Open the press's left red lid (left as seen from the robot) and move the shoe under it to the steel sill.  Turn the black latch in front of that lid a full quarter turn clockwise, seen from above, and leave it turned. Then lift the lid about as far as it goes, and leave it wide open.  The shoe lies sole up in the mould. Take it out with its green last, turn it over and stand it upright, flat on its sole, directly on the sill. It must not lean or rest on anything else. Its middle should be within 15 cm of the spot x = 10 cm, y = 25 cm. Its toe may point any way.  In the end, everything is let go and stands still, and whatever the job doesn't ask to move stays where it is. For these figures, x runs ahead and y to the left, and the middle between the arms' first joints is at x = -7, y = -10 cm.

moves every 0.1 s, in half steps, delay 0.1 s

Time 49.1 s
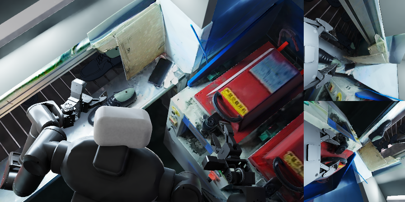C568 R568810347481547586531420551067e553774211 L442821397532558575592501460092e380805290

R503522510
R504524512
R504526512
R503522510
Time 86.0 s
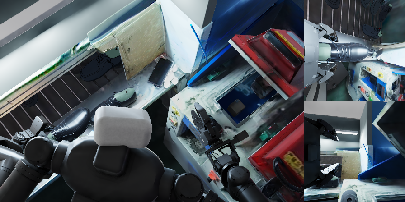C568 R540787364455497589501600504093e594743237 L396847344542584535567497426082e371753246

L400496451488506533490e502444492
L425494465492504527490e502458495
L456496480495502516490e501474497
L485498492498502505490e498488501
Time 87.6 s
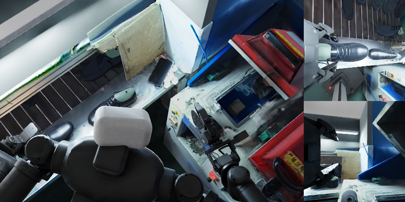C568 R540787364455497589501600504093e594743237 L380856337527592528565504424082e369748247

L499550498e479514520
L496552502e480516522
L498550496
L499540498
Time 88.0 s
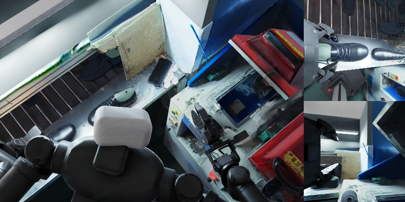C568 R540787364455497589501600504093e594743237 L380865337527592527565504424082e366752250

L497532499
L496528500
L495520498
L497516499
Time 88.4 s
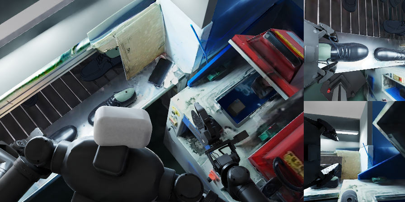C568 R540787364455497589501600504093e594743237 L380870336527592527565503424082e365755252

L496516500
L496516500
L495516498
L496516500
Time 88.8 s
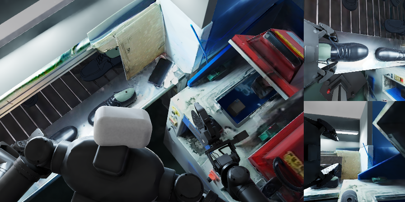C568 R540787364455497589501600504093e594743237 L380872336527592527565503424082e365757253

L496514500
L496508500
L497504499
L496504500
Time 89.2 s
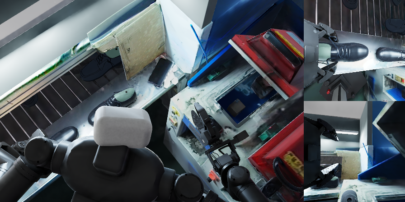C568 R540787364455497589501600504093e594743237 L380873337528592527565503424082e365758253

L496504500
L496504500
L495504498
L495504498
L496502497
L496502497
L496504497
L498508496
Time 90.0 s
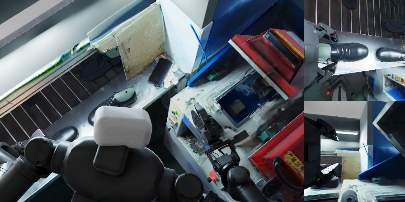C568 R540787364455497589501600504093e594743237 L380874337527592528564504424082e365758253

L498506496
L496506497
L496506497
L496506497
L496506497
L496506497
L496506497
L496506497
L496506497499498503514
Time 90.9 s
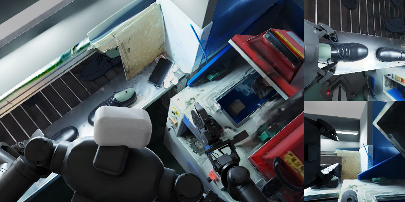C568 R540787364455497589501600504093e594743237 L380874337527592528564504424082e365758253

L496506497499498503511
L499506498500500500510
L500504496500500500505
L496506493
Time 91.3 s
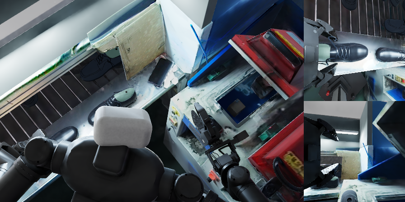C568 R540787364455497589501600504093e594743237 L380874337527592529564505424092e365758253

L496504493
L496504493
L496504493
L494498492
L492490489
L485462481
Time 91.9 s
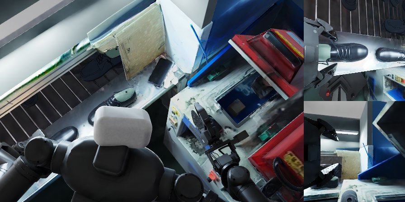C568 R540787364455497589501600504093e594743237 L380873337527592529564505424092e366755252

L477436474
L467414468
L462402463
L461404464
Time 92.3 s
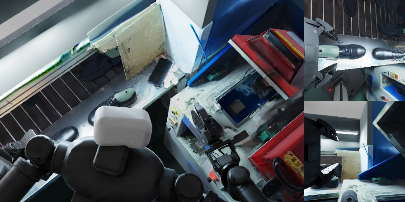C568 R540787364455497589501600504093e594743237 L376856332528592529564504423092e370743247

L462410466e530406484
L474450477e512436498
L484488486
L495502496
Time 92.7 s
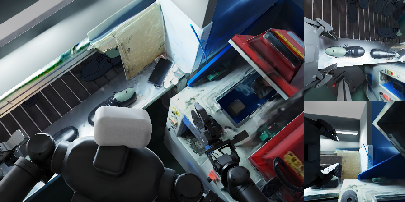C568 R540787364455497589501600504093e594743237 L372844328527592529564505424092e374731244

L495502496
L495502496
L497502495
L497502495
L497502495
L495504496
L495504496
L495502496
L495502496
L495502496
L495502496
L495504496
L498502496
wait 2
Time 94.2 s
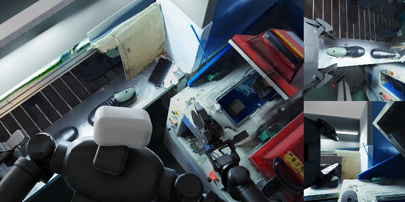C568 R540787364455497589501600504093e594743237 L371844328527592528565505424092e374731244

hold
hold
hold
hold
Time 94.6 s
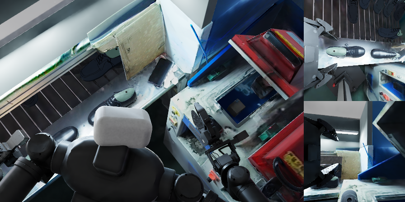C568 R540787364455497589501600504093e594743237 L371844328526592528565505424092e374731244

hold
hold
hold
hold
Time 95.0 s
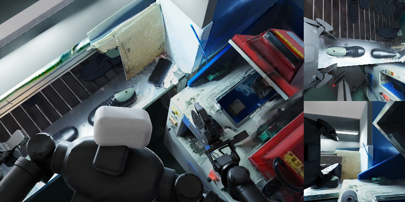C568 R540787364455497589501600504093e594743237 L371844328526592528565505424092e374731244

hold
hold
hold
hold
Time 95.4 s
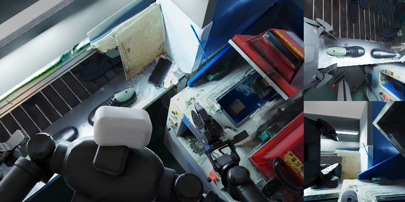C568 R540787364455497589501600504093e594743237 L371844328526592528565505424092e374731244

done
